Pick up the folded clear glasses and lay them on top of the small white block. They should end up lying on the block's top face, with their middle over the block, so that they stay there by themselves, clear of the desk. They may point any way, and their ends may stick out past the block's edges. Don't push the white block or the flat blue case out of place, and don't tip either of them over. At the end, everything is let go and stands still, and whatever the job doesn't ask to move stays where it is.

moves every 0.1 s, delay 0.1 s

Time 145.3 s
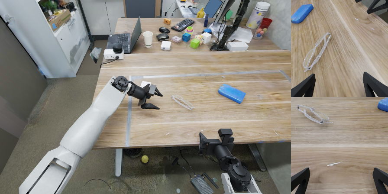C551 R574658325498540592600502501089e570643167 L519645359584553488469529409068e427630268 E500551

L540489525509515523500e534461559
L541491527510515526500e538456560
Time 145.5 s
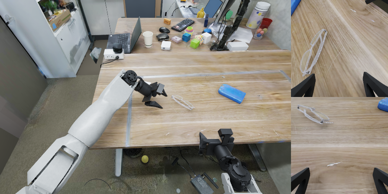C551 R574658325498540592600502501089e570643167 L526645362573566482455527415068e432624279 E500551

L542494528510514530500e545452559
L544497528510512532500e552448557
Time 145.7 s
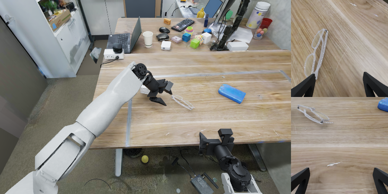C551 R574658325498540592600502501089e570643167 L530646364565573480447524419068e436620285 E500551

L546496529511511534500e560445554
L545498528511509534500e564445548
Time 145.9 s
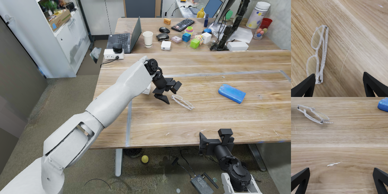C551 R574658325498540592600502501089e570643167 L536648368548585480438517424068e444612294 E500551

L543499527510506533500e568446541
L536500522509504527500e559455531
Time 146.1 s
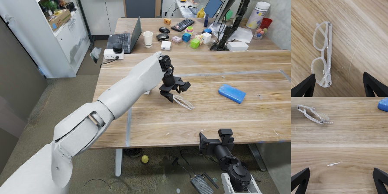C551 R574658325498540592600502501089e570643167 L541650372531593482433508427068e453605300 E500551

L528500517507503521500e549464521
L518495510504501510500e528478512
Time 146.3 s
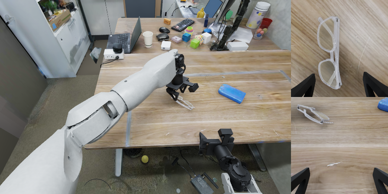C551 R574658325498540592600502501089e570643167 L545651374518597485431502428068e460600304 E500551

L509494504502500503500
L499499502
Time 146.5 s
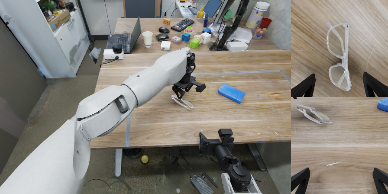C551 R574658325498540592600502501089e570643167 L550649375513598487429500429068e466595306 E500551

L497501503
hold
